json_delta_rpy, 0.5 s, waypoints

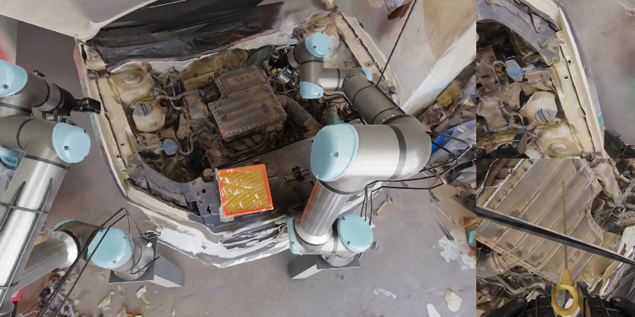R 670 -209 294, 55 28 -79, 34 79 52, 32. L 380 456 416, 47 2 -88, -4 100 0, 87. Camera -192 -3 1046, 51 -3 -86, -6 -100 0

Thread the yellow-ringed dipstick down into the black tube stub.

{"right": {"position": {"x": 48.6, "y": 186.5, "z": 56.8}, "rotation": {"roll": -22.2, "pitch": -14.1, "yaw": 16.0}, "grip": 0.00}, "left": {"position": {"x": 0.0, "y": 0.0, "z": 0.1}}}
